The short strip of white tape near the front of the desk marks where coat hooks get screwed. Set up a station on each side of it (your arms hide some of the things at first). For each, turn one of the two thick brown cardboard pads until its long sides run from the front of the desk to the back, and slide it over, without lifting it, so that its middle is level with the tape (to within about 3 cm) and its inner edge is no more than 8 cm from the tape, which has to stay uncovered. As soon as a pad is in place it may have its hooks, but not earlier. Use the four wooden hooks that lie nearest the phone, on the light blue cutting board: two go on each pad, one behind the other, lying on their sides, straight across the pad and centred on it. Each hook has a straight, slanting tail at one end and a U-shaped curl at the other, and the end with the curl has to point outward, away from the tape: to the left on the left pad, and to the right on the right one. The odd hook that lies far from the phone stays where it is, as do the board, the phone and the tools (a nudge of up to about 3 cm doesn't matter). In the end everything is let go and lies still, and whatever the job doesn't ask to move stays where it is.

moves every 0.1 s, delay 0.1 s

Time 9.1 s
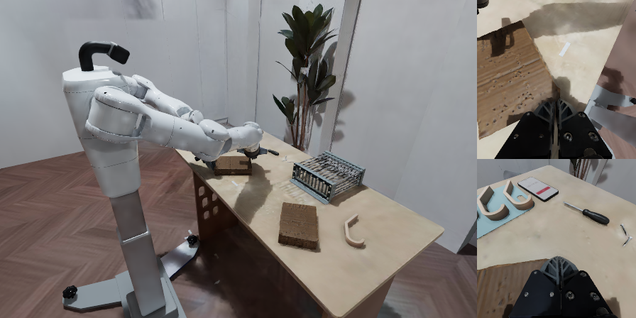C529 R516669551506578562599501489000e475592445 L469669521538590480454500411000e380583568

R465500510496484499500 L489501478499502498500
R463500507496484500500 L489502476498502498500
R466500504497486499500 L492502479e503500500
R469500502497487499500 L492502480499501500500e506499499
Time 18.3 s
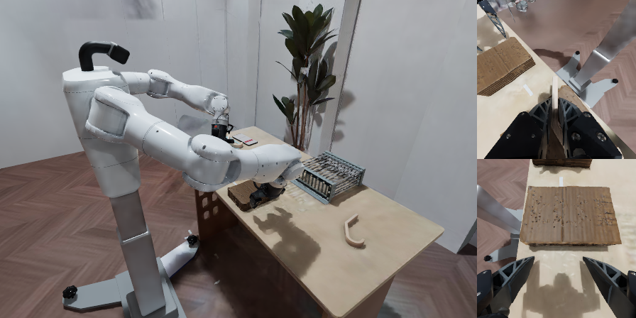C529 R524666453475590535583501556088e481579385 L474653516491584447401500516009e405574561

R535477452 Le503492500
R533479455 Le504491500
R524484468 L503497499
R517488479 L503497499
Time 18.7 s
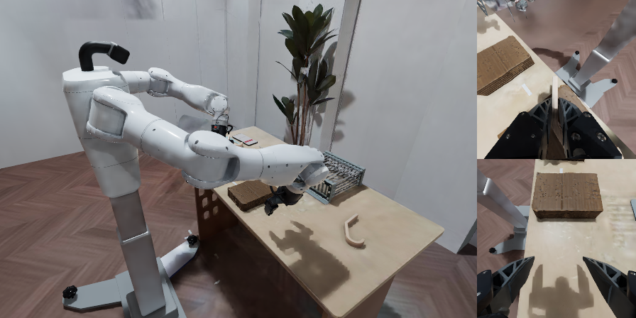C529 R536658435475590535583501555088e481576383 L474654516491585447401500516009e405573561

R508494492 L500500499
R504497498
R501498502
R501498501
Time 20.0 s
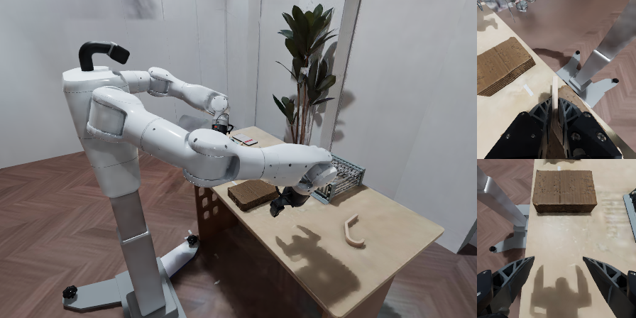C529 R539656431476590535584501554088e482575384 L475654516492585447401501516009e406573560

L499520500
L499518499501500501506
L499514499
L500507500500500500514
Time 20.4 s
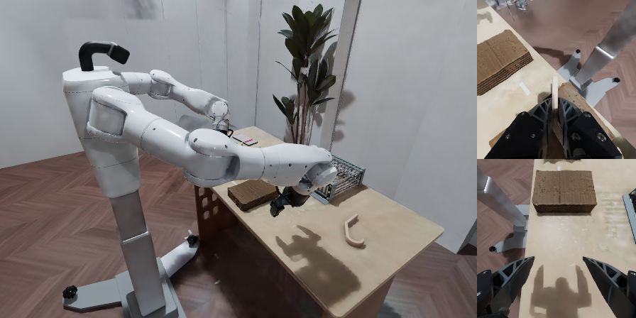C529 R539656431476590535584501554088e482575384 L475660516491585448401500516009e407575559

L499504501500500500511
L500495501501500500514
L500487501501500500508
L499479510501498500505
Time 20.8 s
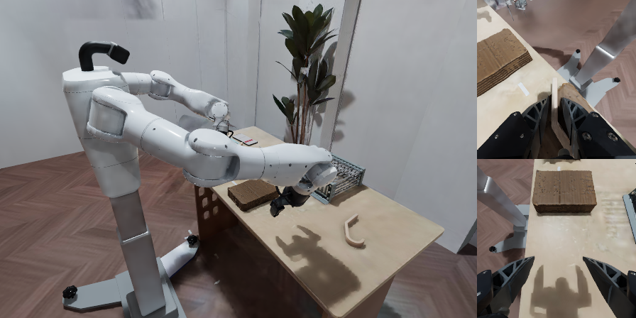C529 R539656431476590535584501554088e482575384 L474660515491585448401500517024e407575559

L498475520502495499500
L494484541505490499500e478481516
L491494555507486499500e473484517
L490499568509484499500
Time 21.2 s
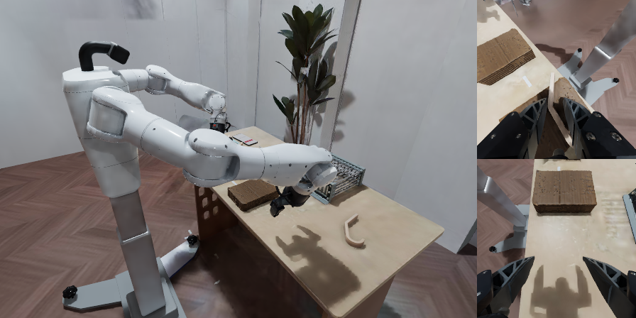C529 R539656431476590535584501554088e482575384 L473654524496587451400500508027e401570563

L489500570509483500500
L487501572509482501500
L487500572509483501500
L486500572509483501505
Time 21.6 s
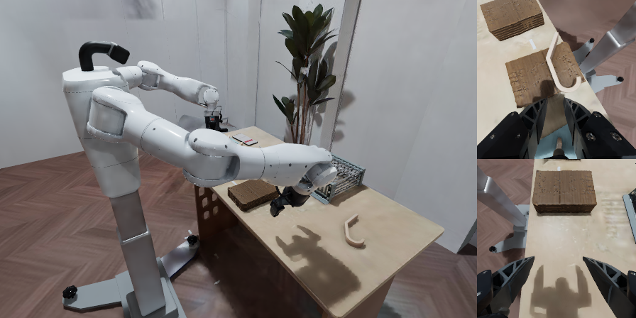C529 R539656431476590535584501554088e482575384 L468654554506593463401500483027e390566568

L486500571509483502505
L486505570508483502500
L487509568508483503500e496509500
L486515564508484504500e503513498
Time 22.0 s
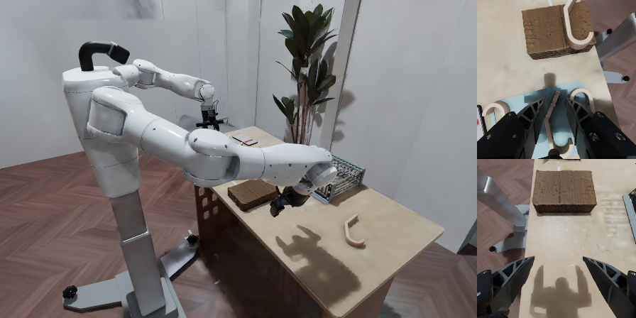C529 R539656431476590535584501554088e482575384 L464655578511596475407501464031e386566570

L485521558506485504500
L489517541504489503500
L494512526503493503500
L498506510502497502500
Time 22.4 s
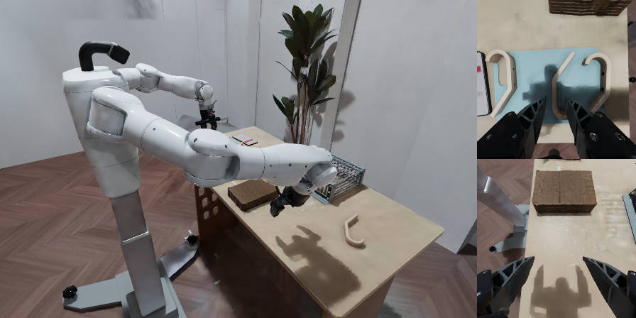C529 R539656431476590535584501554088e482575384 L459660599510598485415501447031e389570569

L499503502
hold
hold
hold
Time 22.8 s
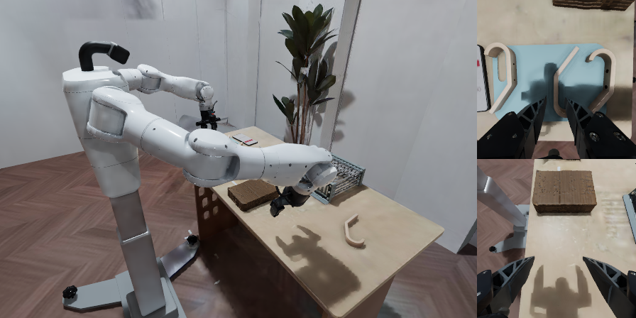C529 R539656431476590535584501554088e482575384 L459661600509599486416500446031e390571568

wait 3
L501503499
L502506498500501500500
L503513494
L505518491499502500500
L505520489
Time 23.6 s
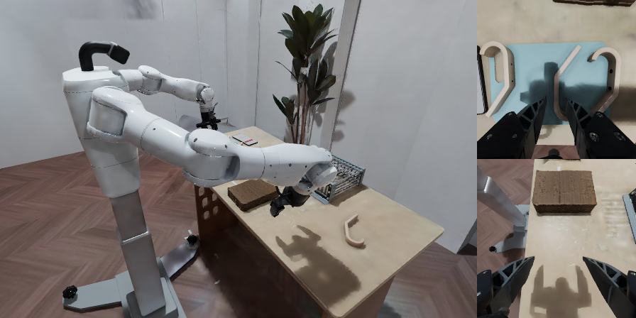C529 R539656431476590535584501554088e482575384 L459665600509599486416500446031e391572567

L506520489
L505515490500500500487
L503510493500500500487
L501505496499501500480
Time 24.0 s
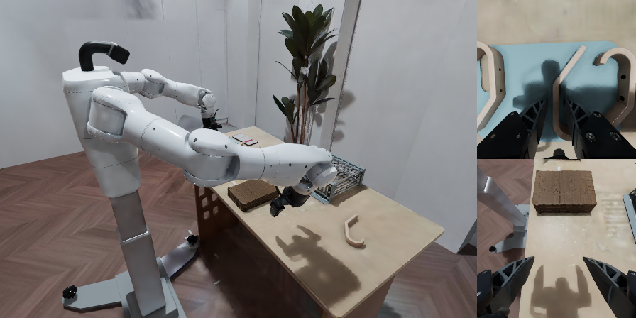C529 R539656431476590535584501554088e482575384 L461671597509599486415500447023e394575566

L501502498499501500487
L501500498500500500488
L501500498500500500492
L500492499500500500492
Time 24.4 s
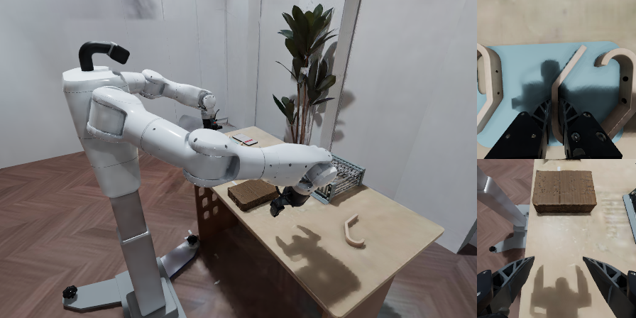C529 R539656431476590535584501554088e482575384 L461672596509599486415500447009e394576566

L500485501500500500492
L502473499
L503465497
L510464486
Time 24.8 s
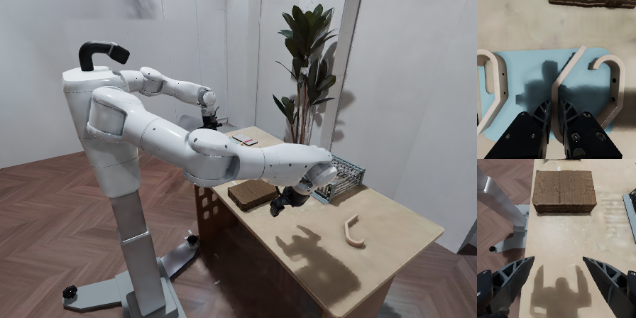C529 R539656431476590535584501554088e482575384 L461666595508599485415499447009e392572567

L516466477500501499492
L524474461500503499492
L529481453500503499492
L532490445500503499492
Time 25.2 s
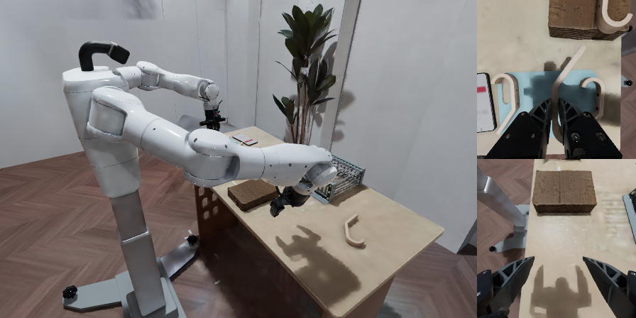C529 R539656431476590535584501554088e482575384 L467655584508599486415499448009e391567568

L536495439499504499492
L536498435499505499492e525509488
L536499435499504499492e528511485
L530504436499504500492
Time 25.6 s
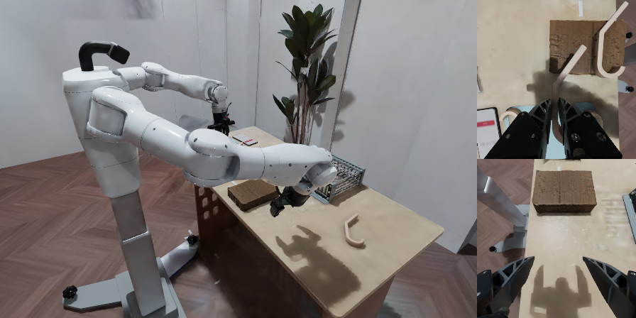C529 R539656431476590535584501554088e482575384 L481653562509599486413501450009e399567565

L530503439499504500492
L524499453499503500492
L517499468
L509500485
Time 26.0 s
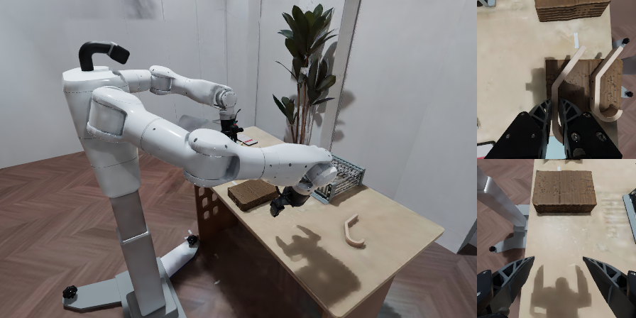C529 R539656431476590535584501554088e482575384 L491654542508599485412500453009e409570559

L504499493
L501499498
L501499498
L501499498
L501499498
L501499498
L501499498
hold
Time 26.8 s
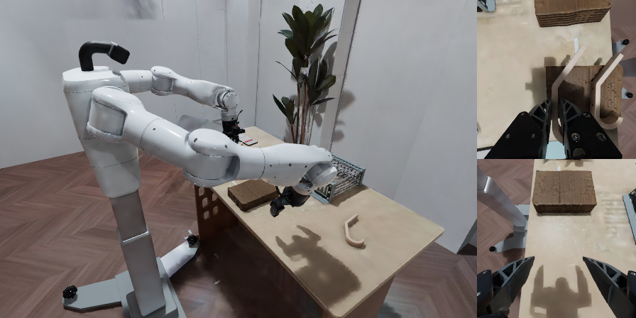C529 R539656431476590535584501554088e482575384 L492654540508599485412500453009e411570557

hold
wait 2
L500504500
L500508500
L500515500
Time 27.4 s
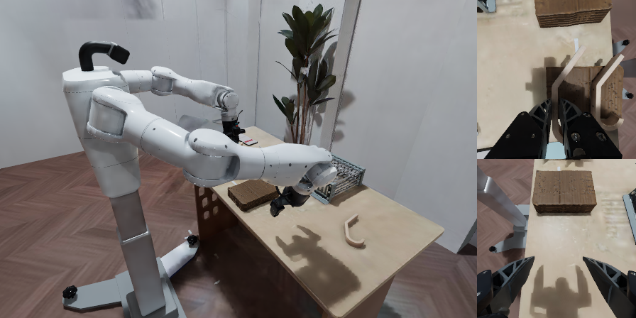C529 R539656431476590535584501554088e482575384 L493655540508599485412500453009e411571557

L500519500
L498517500500501500506
L498514500
L499508501500501501514
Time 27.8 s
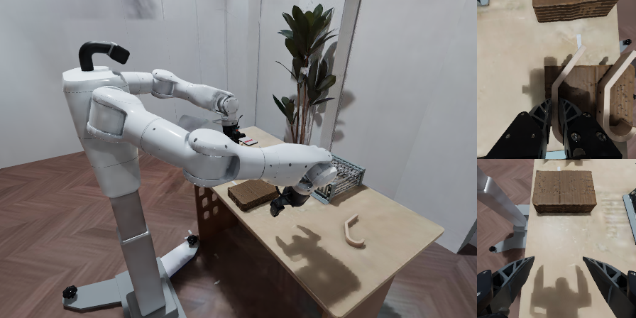C529 R539656431476590535584501554088e482575384 L493660539509598484412500453009e412573556

L499504501500500501512
L499494500500500500514
L499486500500500500507
L492476507499500499505
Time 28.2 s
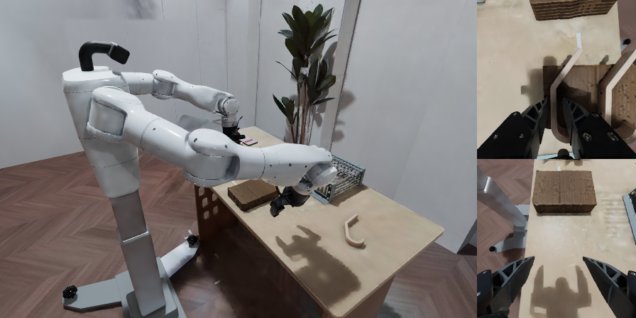C529 R539656431476590535584501554088e482575384 L493661539508598484411500454024e411574556

L486470513498500498500
L469475527496499497500
L457482537494498496500
L446491546492497496500
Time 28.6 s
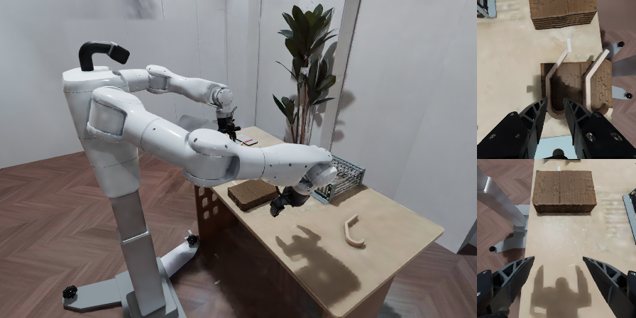C529 R539656431476590535584501554088e482575384 L485651543511597479411500455027e401569563

L443495548491497496500
L440500548491496496500e432505515
L440502546491496496500e436506509
L438514544492497498505
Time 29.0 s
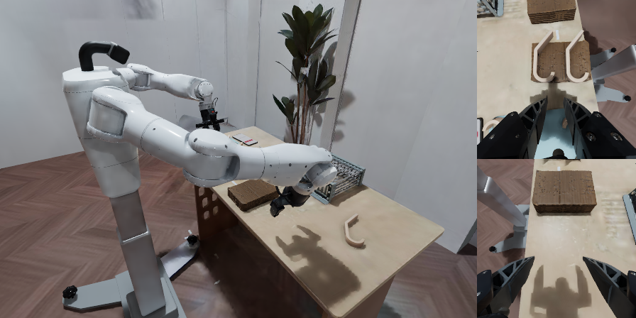C529 R539656431476590535584501554088e482575384 L465648559519592467411502454027e377569571

L440520542492497498505
L447526539493497497500
L450532536493497498500
L462527525495497500500
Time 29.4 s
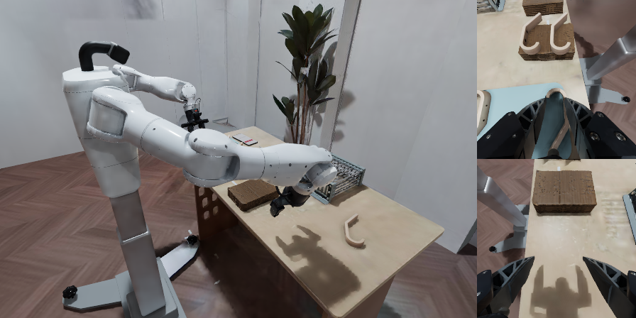C529 R539656431476590535584501554088e482575384 L445655574525587457412502453031e361571571

L473520517497498501500
L487509507
L493505502
L498501499
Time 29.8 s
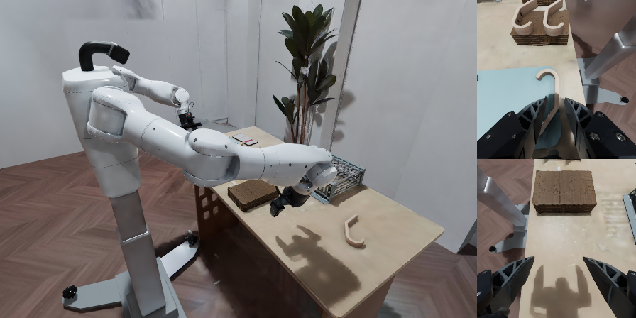C529 R539656431476590535584501554088e482575384 L436661580526585454413500451031e358572571

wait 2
L499503498500499500500
L500506496
L502513492499498500500
L503518489
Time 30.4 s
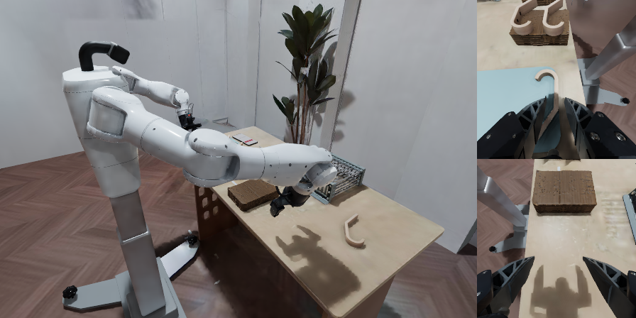C529 R539656431476590535584501554088e482575384 L437663578527585455414501449031e359573571

L503521488
L504520489
L503515492500500501485
L501510495500500501485
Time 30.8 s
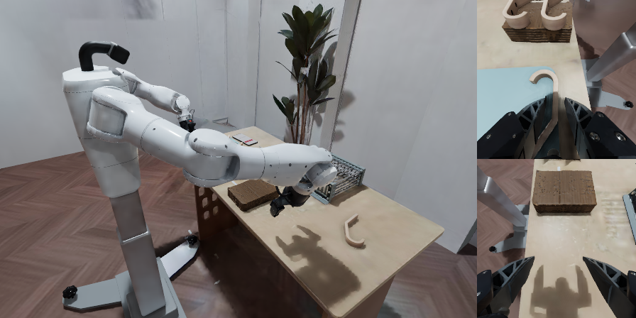C529 R539656431476590535584501554088e482575384 L439670575528584454414500449029e360575571

L500505498501500500480
L500503500501500500488
L499501500500500500490
L499501501500500500492
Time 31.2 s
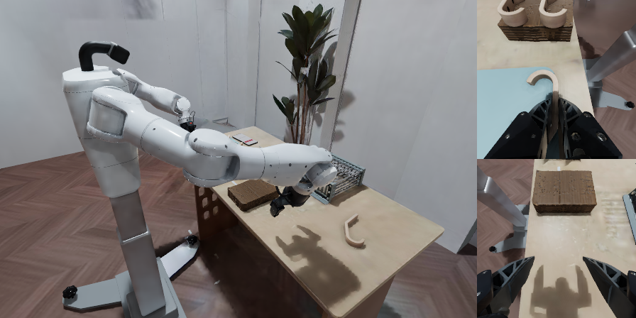C529 R539656431476590535584501554088e482575384 L439671573528585454414500449009e361576570

L498493502500500501492
L498484502500500501492
L503472498
L506465494
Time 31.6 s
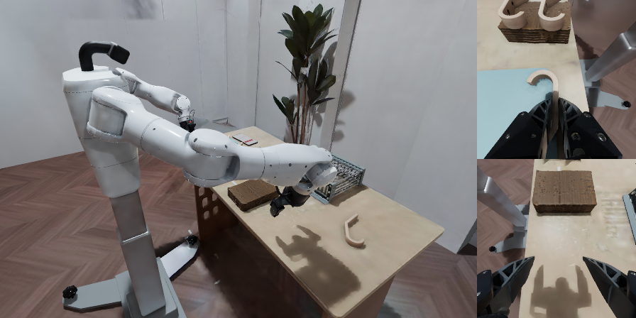C529 R539656431476590535584501554088e482575384 L438668573526585454414499449009e360574571

L514463480
L521465469
L528469457
L530473452
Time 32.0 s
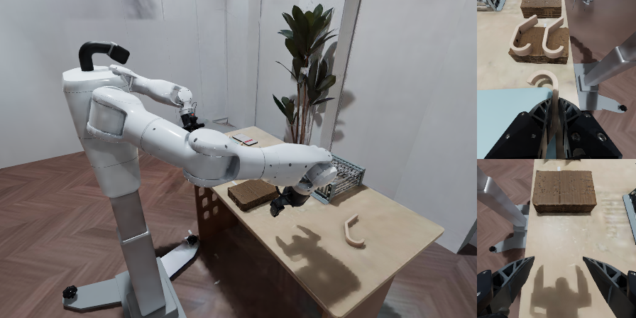C529 R539656431476590535584501554088e482575384 L444655563526585454414499448009e357571571

L534483444e514509500
L537490439e523515500
L533502432
L534502430
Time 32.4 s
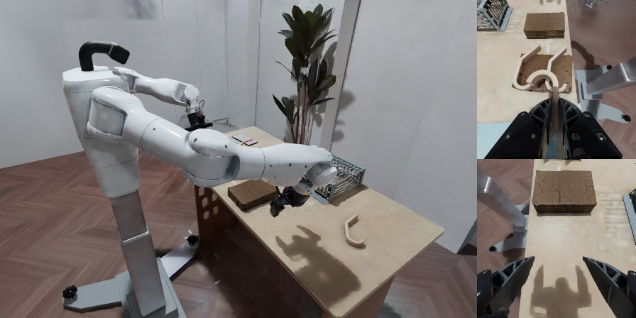C529 R539656431476590535584501554088e482575384 L458649543528585456415500447009e364574571

L539498430499502499492
L539498429
L538498428
L538498427e552526478
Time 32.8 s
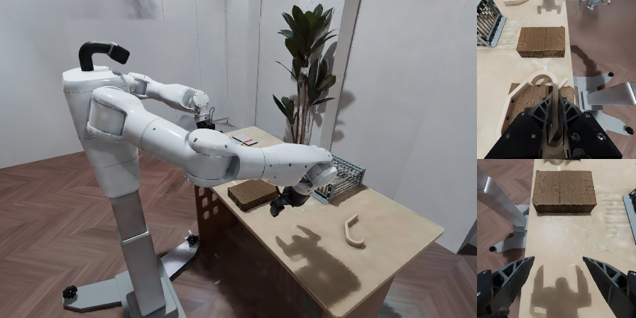C529 R539656431476590535584501554088e482575384 L473649518528585456415500447009e380580568

L538500429e553526472
L536504428
L535506429499501500492
L536505430
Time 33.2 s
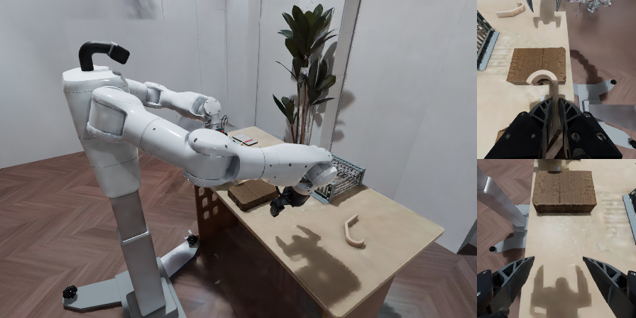C529 R539656431476590535584501554088e482575384 L488650493528585456415500447009e400588558

L533505433
L531505436
L522504452
L514502465
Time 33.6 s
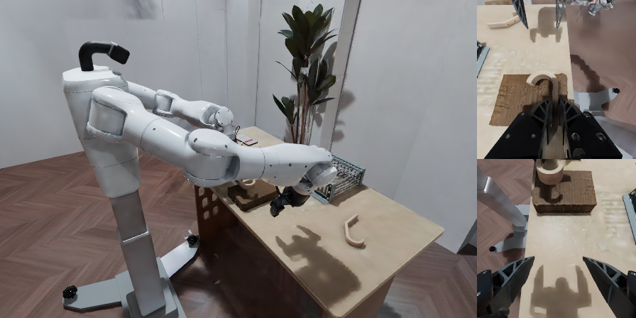C529 R539656431476590535584501554088e482575384 L501653470528585455415500447009e416593543

L507501484
L502500494e505496497
Le502496501
L502499502
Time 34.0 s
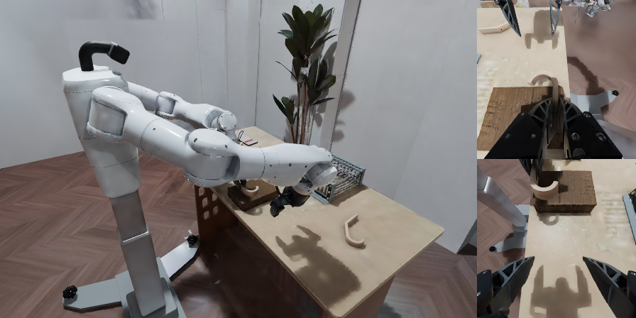C529 R539656431476590535584501554088e482575384 L503653463527585454415499448009e420593537

L503499502
L502499502
L502499502
hold
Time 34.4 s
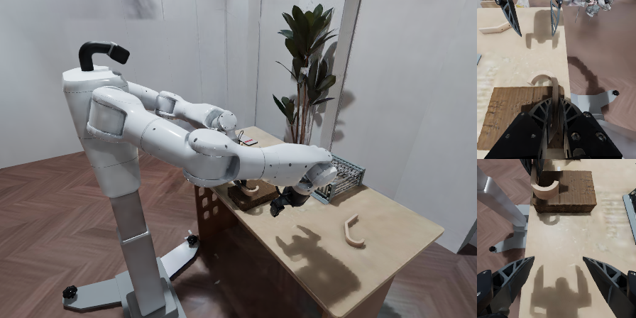C529 R539656431476590535584501554088e482575384 L503653464527585454415499448009e420593537

hold
L501504501
L501508501
L501516502
L500520501
L499517500501500500506
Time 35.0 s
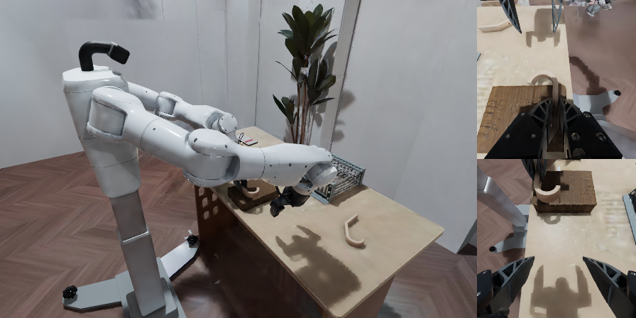C529 R539656431476590535584501554088e482575384 L504657464528585455415500448009e420594537

L499512499
L500507499500500500514e502496501
L500504500500500500512e502494502
L502491502500500499514
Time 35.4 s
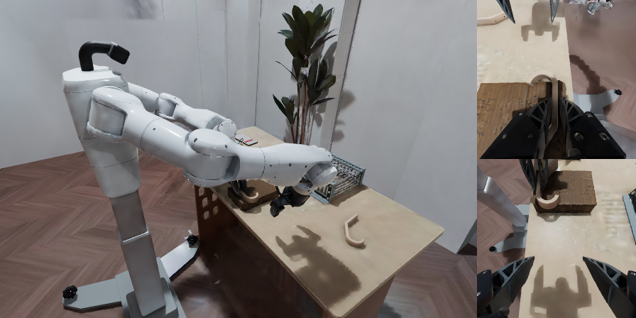C529 R539656431476590535584501554088e482575384 L503662464527585455415500448016e420595536

L502482502500500499507
L501476512500497500505
L500472522501495500500
L499479543501490499500
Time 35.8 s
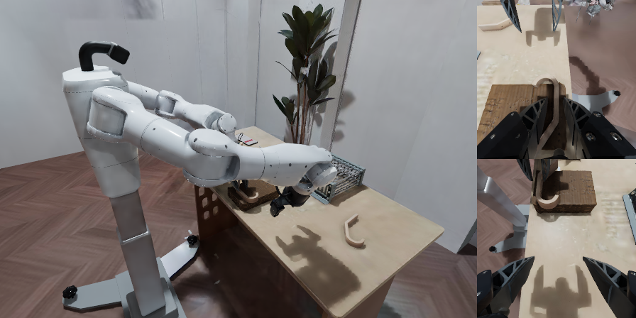C529 R539656431476590535584501554088e482575384 L503653467529585456416500445027e418592541

L498487558500487499500
L495497571500484501500e469493536
L493499574501483501500e468491534
L495497577502483500505
